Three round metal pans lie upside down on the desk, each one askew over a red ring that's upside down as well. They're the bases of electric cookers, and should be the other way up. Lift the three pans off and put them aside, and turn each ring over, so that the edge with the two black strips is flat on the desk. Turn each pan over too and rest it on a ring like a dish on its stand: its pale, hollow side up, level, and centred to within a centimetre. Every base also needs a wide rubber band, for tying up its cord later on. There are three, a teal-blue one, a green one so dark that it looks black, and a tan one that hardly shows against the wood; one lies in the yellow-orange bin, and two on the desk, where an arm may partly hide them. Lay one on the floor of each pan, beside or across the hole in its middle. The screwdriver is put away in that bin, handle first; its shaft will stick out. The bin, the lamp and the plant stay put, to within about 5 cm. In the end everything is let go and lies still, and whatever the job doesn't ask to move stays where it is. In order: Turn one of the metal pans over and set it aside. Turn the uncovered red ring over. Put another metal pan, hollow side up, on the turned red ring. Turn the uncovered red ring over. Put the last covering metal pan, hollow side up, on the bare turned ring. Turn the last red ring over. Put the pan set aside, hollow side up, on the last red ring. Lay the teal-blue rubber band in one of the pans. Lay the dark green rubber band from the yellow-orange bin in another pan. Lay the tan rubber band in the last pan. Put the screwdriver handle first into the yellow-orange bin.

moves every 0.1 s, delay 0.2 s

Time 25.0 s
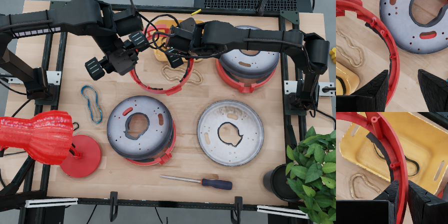C577 R520718356487588545589490545008 L471704328524595478416509446031

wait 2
L499509505501503500500
L499518508502507499500
L498529511503511499500
L499534513503513499500
L501532508502509499500
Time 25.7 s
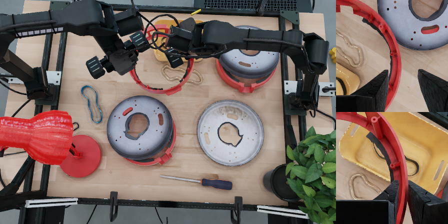C577 R520718356487588545589490544008 L471709330523595478413510452031

L504527501501504499500
L505523496
L505520496
L503511498500500500469
L501504499500500500469
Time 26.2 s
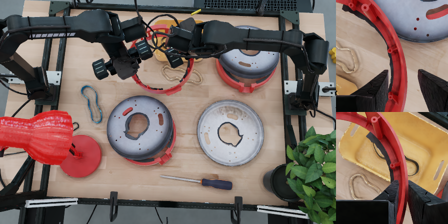C577 R520718356487588545589490544008 L472723332522595478408512462031

L500500500500500500482
L499500499500500501491
L500499500500500500491
L500499500500500500491
hold
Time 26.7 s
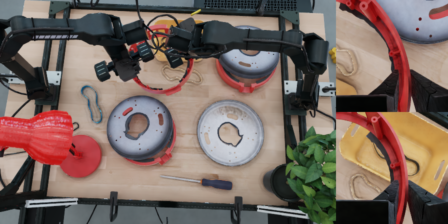C577 R520718356487588545589490544008 L473725332522595478409512461010

hold
R500500500500500501540
R500500501500500500540
R501500501500500500540
R500500499500500500521 L501499501500500499493
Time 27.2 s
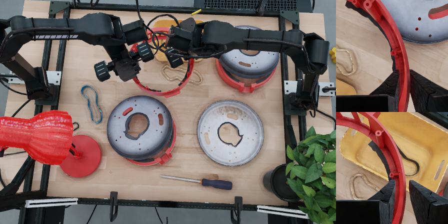C577 R520718356487588545589491544025 L472725332521595478408512462009

R502493495500500500507 L501499500500500499493
R502483491 L500500500500500500493
R505471485
R507463481
R510467484499500499500 L495492503499496501493
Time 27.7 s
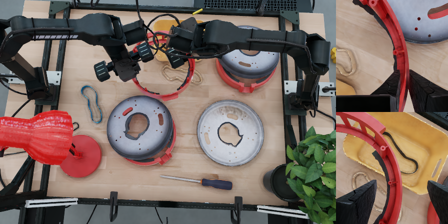C577 R521713353487588545589491544056 L472725332521595478408512462008

R513475489498501499500 L487486505498493504493
R521495504495503496475 L473478508497486505493
R528510514493504494475 L462475510497481505493
R541522523488504493485 L453486512500475502493
R549526525483502493500 L449499513503473500493
